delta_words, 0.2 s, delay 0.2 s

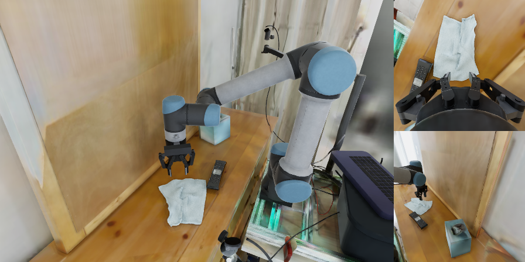R -73 603 762, 2 100 0, -99 2 -17, 50. Camera 704, 0 49 87, 100 0 0

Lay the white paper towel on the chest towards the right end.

R left 33 down 38 near 75 ccw 3 tipleft 1
